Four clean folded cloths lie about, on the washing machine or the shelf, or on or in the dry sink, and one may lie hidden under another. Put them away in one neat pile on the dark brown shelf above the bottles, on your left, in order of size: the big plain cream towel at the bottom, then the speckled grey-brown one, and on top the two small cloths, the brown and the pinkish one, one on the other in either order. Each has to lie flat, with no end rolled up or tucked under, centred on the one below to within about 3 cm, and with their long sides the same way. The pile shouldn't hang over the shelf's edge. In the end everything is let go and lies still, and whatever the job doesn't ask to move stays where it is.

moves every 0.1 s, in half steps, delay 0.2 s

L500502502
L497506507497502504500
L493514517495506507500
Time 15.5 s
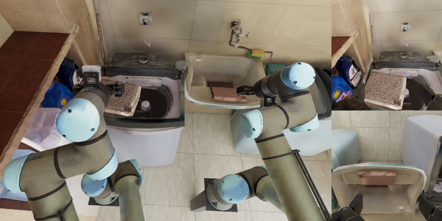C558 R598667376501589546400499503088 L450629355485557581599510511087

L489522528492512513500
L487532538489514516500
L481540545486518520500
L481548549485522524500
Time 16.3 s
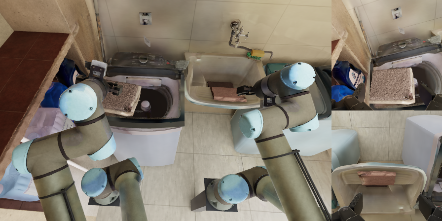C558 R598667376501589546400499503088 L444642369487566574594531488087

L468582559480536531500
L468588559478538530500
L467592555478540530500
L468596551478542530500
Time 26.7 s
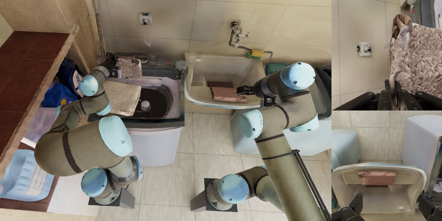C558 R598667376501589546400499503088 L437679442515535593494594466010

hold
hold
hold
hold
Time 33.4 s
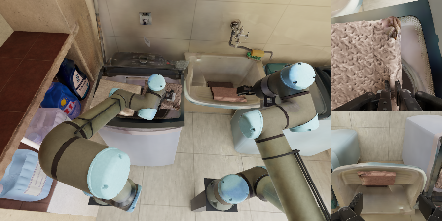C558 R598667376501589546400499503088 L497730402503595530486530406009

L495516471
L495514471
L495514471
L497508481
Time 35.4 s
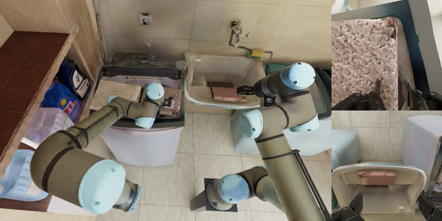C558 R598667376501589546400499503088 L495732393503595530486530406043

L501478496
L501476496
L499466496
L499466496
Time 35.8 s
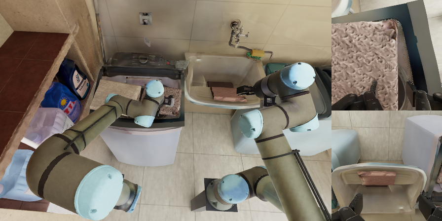C558 R598667376501589546400499503088 L495727392503595530485530406049

L499476496
L500488498
hold
hold
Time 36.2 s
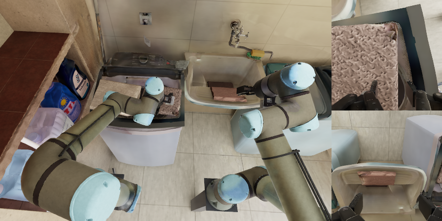C558 R598667376501589546400499503088 L495722391503595530485530406049

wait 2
L491500502
L468502508
L434504518498502500500
L400506522
L374506523499502496500
L354508517
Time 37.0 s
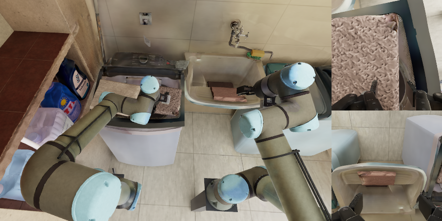C558 R598667376501589546400499503088 L485723394503596529485529406049

L343508513505502497500
L343510503507504497500
L345510493509504498500
L354510487509502498500
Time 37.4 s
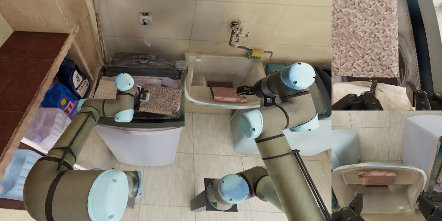C558 R598667376501589546400499503088 L462724396505595530484531406049

L367512481510500500500
L384510478510500502500
L404508478509502504500
L428506482507502503500
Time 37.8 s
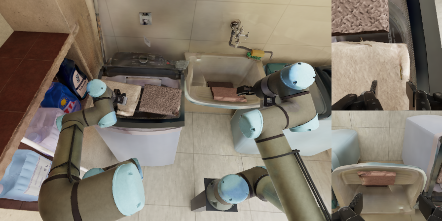C558 R598667376501589546400499503088 L434726393506593536484537409049

L458506488
L483502495
L496500497
hold
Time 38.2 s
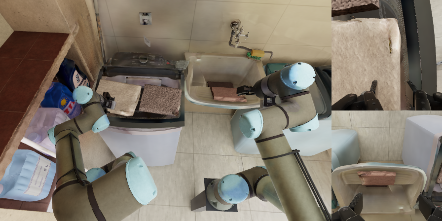C558 R598667376501589546400499503088 L424727391505592539482540410049

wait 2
L501512504496500501500
L502524511490500500500
L501532514486500501500
L501530514486500501500
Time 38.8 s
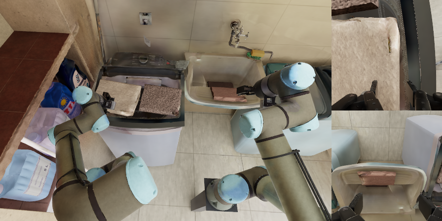C558 R598667376501589546400499503088 L424728391505592538482538409049

L502526511487500504500
L502528509493500503500
L501530506
L501534504
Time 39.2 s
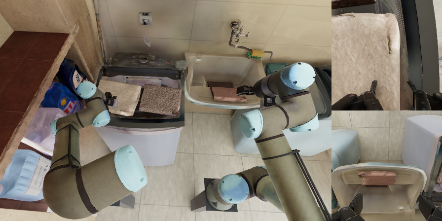C558 R598667376501589546400499503088 L424733393504595530482530406049

L501534504
L502522502500500500460
L500510500500500500460
L500502498500500500460
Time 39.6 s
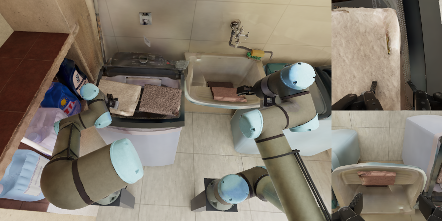C558 R598667376501589546400499503088 L424739394503595530482530406049

L500502498498500500468
L500502498498500500484
L500500500500500500490
L500500500500500500490
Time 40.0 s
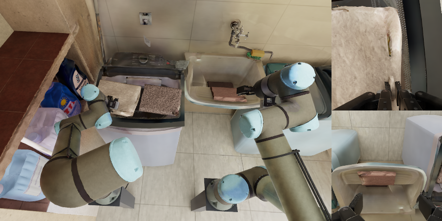C558 R598667376501589546400499503088 L425739394503595530482530406010

L500500500500500500490
hold
hold
hold
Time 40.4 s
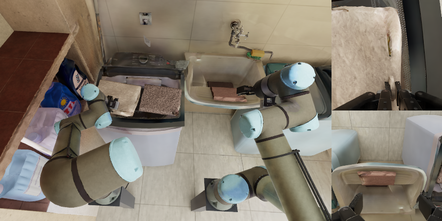C558 R598667376501589546400499503088 L425739394503595530482530406009

hold
L502490509509500498490
L503480515517500495490
L505470519525500495490
L503476515519500495490
L503476517519500495490
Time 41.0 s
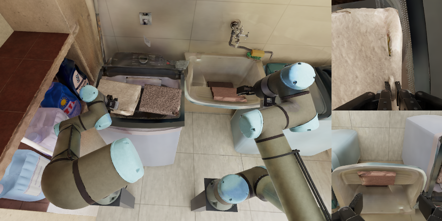C558 R598667376501589546400499503088 L425737396506593537482538409009

L503476519521500496490
L502470521525500495490
L503476515519500495490
L503474515519500495490
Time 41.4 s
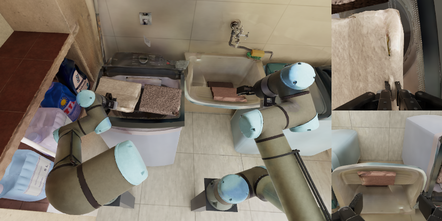C558 R598667376501589546400499503088 L426732400508587550484550415009

L503474515521500496490
L503470519525500495490
L503476515519500495490
L503476517519500495490
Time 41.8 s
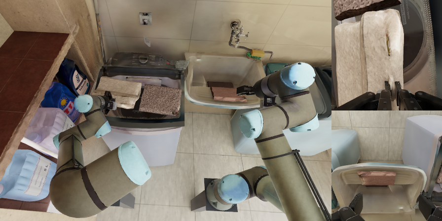C558 R598667376501589546400499503088 L426728402510580559485560421009

L503474517521500496490
L503470519525500495490
L503478515519500495490
L500488508509500498490
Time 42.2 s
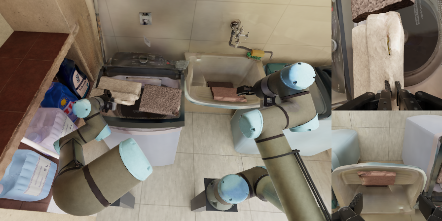C558 R598667376501589546400499503088 L427724405513571569487570430009

hold
hold
hold
hold
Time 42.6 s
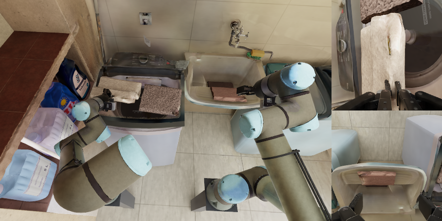C558 R598667376501589546400499503088 L427722407514567573488574434009

L498496502
L489490506497496504490
L477480514495490505490
L465466524492482509490
L455452532494478511490
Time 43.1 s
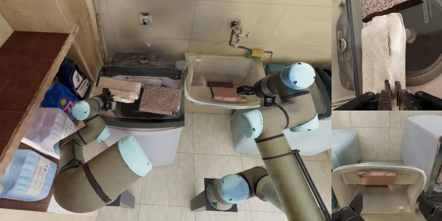C558 R598667376501589546400499503088 L426721407512568573488574433009

L448436537493472513490
L446418541495468515490
L445398543497462516490
L447378543503458517490
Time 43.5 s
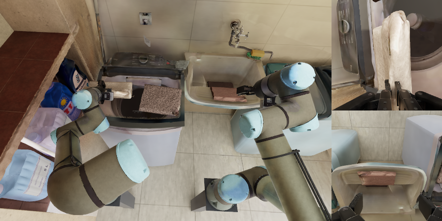C558 R598667376501589546400499503088 L417711413496571570493570429009

L452356540509456516490
L459338535515454517490
L469324527519454516490
L478314518524452513490
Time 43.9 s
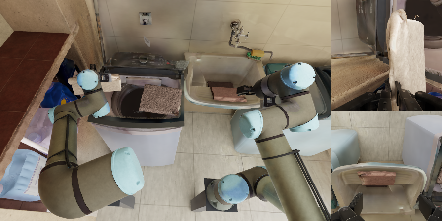C558 R598667376501589546400499503088 L407684421467566568506573432009

L487310506528454511490
L495310495533456510490
L503316482535460509490
L509326473535464507490
